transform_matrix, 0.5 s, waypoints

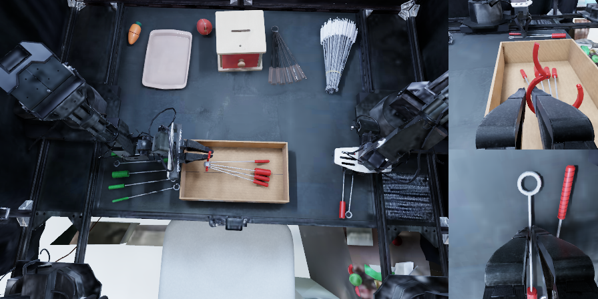R -151 -333 12, -1 0 -100, -12 -99 0, 1. L -139 75 95, 0 -100 -10, -100 0 1, 5. Camera -312 20 831, 25 2 -97, 4 -100 -1
right matrix: 0.992 -0.123 -0.008 -0.151 -0.123 -0.992 0.004 -0.333 -0.008 -0.003 -1.000 0.012; gripper: 0.001
left matrix: 0.009 -1.000 -0.004 -0.139 -0.095 0.004 -0.995 0.075 0.995 0.009 -0.095 0.095; gripper: 0.005

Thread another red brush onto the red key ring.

right matrix: 1.000 -0.010 0.016 -0.153 -0.011 -1.000 0.022 -0.283 0.016 -0.022 -1.000 0.092; gripper: 0.000
left matrix: 0.008 -1.000 -0.004 -0.139 -0.097 0.003 -0.995 0.075 0.995 0.008 -0.097 0.095; gripper: 0.000
